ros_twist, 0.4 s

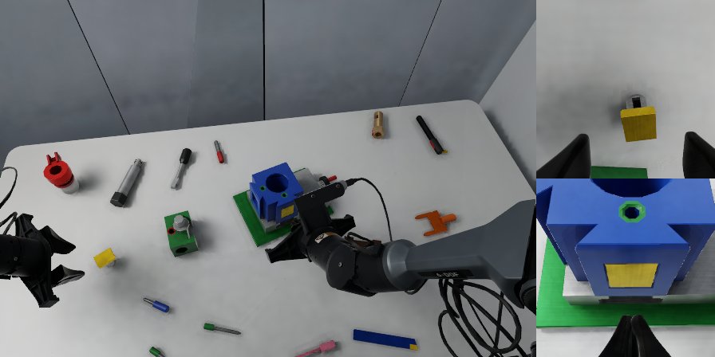R 316 -48 68, 68 19 -71, 28 -96 0, 0. L 294 360 82, 21 -34 -92, 92 39 6, 52. Camera 10 48 710, 55 -8 -83, -14 -99 0

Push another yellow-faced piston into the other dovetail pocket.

right_twist: {linear: {x: 0.000, y: 0.000, z: 0.000}, angular: {x: 0.00, y: 0.00, z: 0.00}}
right_gripper: {position: 0.000}
left_twist: {linear: {x: 0.022, y: -0.022, z: -0.005}, angular: {x: -0.15, y: 0.02, z: 0.13}}
left_gripper: {position: 0.052}
